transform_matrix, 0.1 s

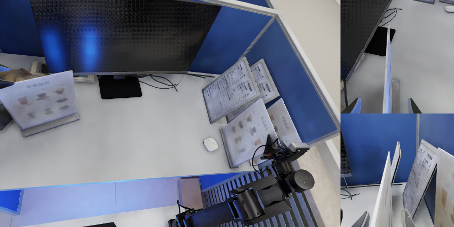R 242 -651 282, 100 -2 2, -2 -100 -5, 32. L 416 217 346, 33 -79 -52, -92 -38 -2, 45. Camera 10 -7 878, 46 -33 -82, -15 -94 30
right matrix: -0.021 -0.021 1.000 0.242 -0.052 -0.998 -0.022 -0.651 0.998 -0.052 0.020 0.282; gripper: 0.032
left matrix: 0.181 -0.925 0.335 0.416 -0.484 -0.380 -0.788 0.217 0.856 -0.019 -0.516 0.346; gripper: 0.045

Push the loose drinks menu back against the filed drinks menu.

right matrix: -0.015 -0.029 0.999 0.242 -0.078 -0.997 -0.030 -0.652 0.997 -0.078 0.012 0.275; gripper: 0.045
left gripper: 0.046
